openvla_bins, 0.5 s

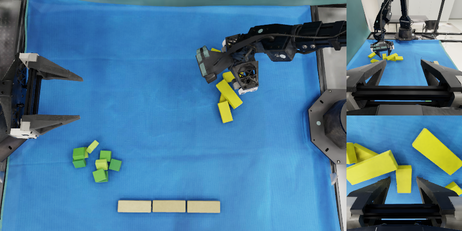R 174 -114 841, -2 24 97, -26 -94 22, 49. L -183 -34 542, 99 3 12, 0 97 -24, 68. Camera 801, 2 -23 -97

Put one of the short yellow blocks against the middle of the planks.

128 128 128 128 128 128 52 128 128 128 128 128 128 255
